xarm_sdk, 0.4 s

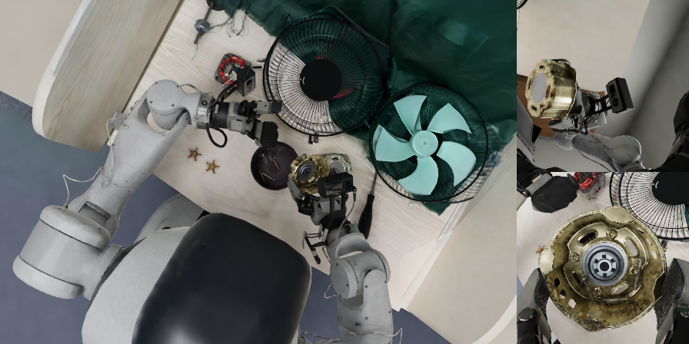R 310 -74 194, 56 69 -46, 61 -72 -33, 97. L 378 33 243, 32 -95 3, 33 14 93, 120. Camera 218 6 1387, 4 2 -100, 45 -89 0
right.set_servo_cartesian([309.5, -74.3, 194.3, -144.0, -55.6, 9.3])
right.set_gripper_position(683)
left.set_servo_cartesian([378.3, 33.2, 243.2, 88.2, 20.9, 17.9])
left.set_gripper_position(848)

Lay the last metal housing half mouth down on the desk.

right.set_servo_cartesian([340.9, -39.0, 233.3, -123.9, -58.0, -11.4])
right.set_gripper_position(397)
left.set_servo_cartesian([380.4, 28.7, 239.8, 84.7, 31.7, 13.9])
left.set_gripper_position(850)
